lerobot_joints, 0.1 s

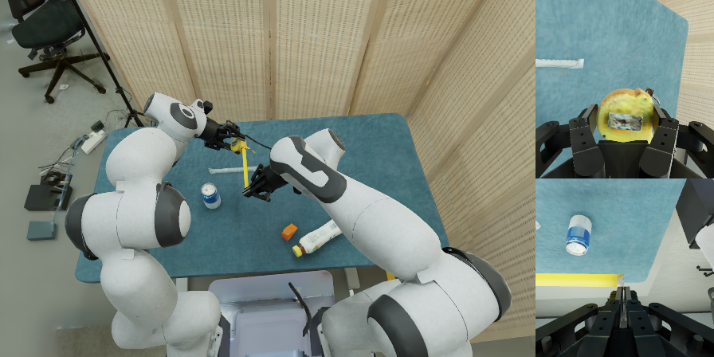R joints 21 -21 3 -147 59 125 29, 361 56 308, -7 72 -69, -100 -7 3, 2. L joints 9 10 -9 -118 -52 120 -21, 585 105 260, 7 -70 -71, 8 -70 71, 57. Camera -110 2 1204, 50 -1 -87, -2 -100 -1
{"right_j1.pos": 21.0, "right_j2.pos": -21.2, "right_j3.pos": 3.2, "right_j4.pos": -146.9, "right_j5.pos": 59.2, "right_j6.pos": 125.4, "right_j7.pos": 28.7, "right_grip.pos": 3, "left_j1.pos": 9.0, "left_j2.pos": 9.9, "left_j3.pos": -9.2, "left_j4.pos": -117.9, "left_j5.pos": -52.4, "left_j6.pos": 120.3, "left_j7.pos": -21.0, "left_grip.pos": 67}

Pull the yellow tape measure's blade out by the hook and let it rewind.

{"right_j1.pos": 19.7, "right_j2.pos": -11.0, "right_j3.pos": 1.6, "right_j4.pos": -137.3, "right_j5.pos": 56.3, "right_j6.pos": 124.3, "right_j7.pos": 25.7, "right_grip.pos": 0, "left_j1.pos": 9.0, "left_j2.pos": 9.9, "left_j3.pos": -9.2, "left_j4.pos": -117.9, "left_j5.pos": -52.4, "left_j6.pos": 120.3, "left_j7.pos": -21.0, "left_grip.pos": 20}
